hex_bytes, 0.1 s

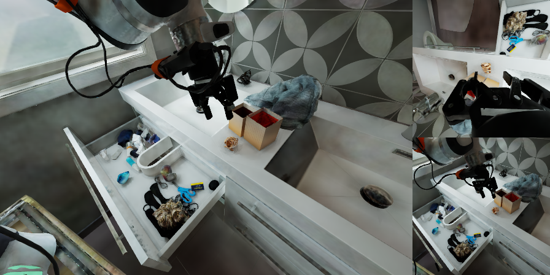R 19 257 334, 28 91 -30, -70 41 59, 70. Camera 365, -5 70 71, 100 7 0

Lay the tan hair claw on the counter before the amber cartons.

done
